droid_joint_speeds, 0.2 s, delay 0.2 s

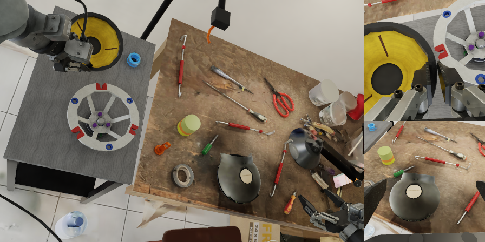R joints -129 52 108 120 49 -34 -54, 301 -458 275, 75 29 -59, 36 -93 -1, 100. L joints 14 -29 20 -96 -20 15 62, 514 172 168, 25 -60 -76, -96 -6 -27, 10. Camera 82 235 926, 40 -37 -84, 11 -89 44

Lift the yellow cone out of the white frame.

[0.00, 0.00, 0.00, 0.00, 0.00, 0.00, 0.00, 0.00, 0.01, -0.19, 0.04, 0.41, -0.08, 0.09, 0.05, 0.93]
